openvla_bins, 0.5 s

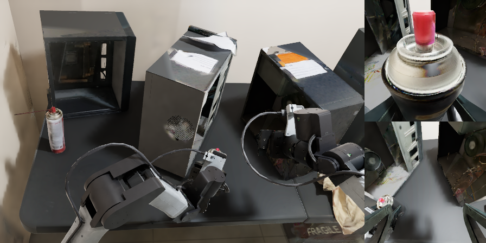R 254 47 845, -18 -15 97, 98 3 19, 98. L 93 142 981, 29 -39 87, 92 35 -15, 52. Camera 862, 15 -72 -68

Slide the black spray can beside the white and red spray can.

128 128 128 128 128 128 255 84 142 101 128 122 121 107
